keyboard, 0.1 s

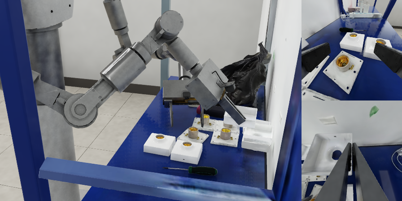R 244 430 836, 67 70 -24, -34 0 -94, 2. L 123 537 1017, -3 45 -89, -100 1 4, 94. Camera 604, 0 41 91, 100 0 0

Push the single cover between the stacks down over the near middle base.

R> a5 f10 w14 i4 x2
